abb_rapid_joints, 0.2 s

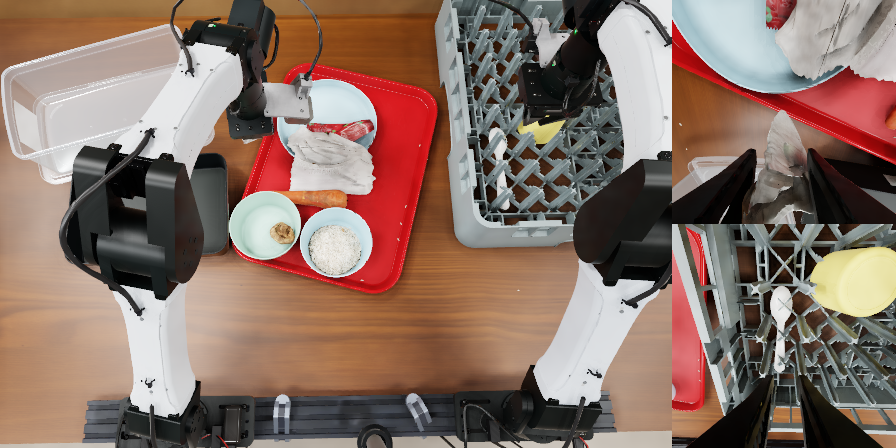R joints -4 129 127 -87 0 -5, 432 -284 160, -1 0 -100, -1 -100 0, 22. L joints -12 131 111 -61 -5 71, 472 159 86, 16 4 -99, -98 -10 -17, 41. Camera 66 30 789, 30 -1 -95, -2 -100 0
T_ROB_R: MoveAbsJ [-4.3,129.1,126.5,-87.4,0.5,-5.2], vmax, fine, tool0;
T_ROB_R: g_MoveTo 21.9;
T_ROB_L: MoveAbsJ [-12.1,130.5,110.6,-61.0,-4.8,71.4], vmax, fine, tool0;
T_ROB_L: g_MoveTo 41.1;

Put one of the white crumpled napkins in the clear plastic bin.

T_ROB_R: g_MoveTo 22.2;
T_ROB_L: MoveAbsJ [-12.0,129.0,110.6,-60.9,-4.7,71.4], vmax, fine, tool0;
T_ROB_L: g_MoveTo 36.1;
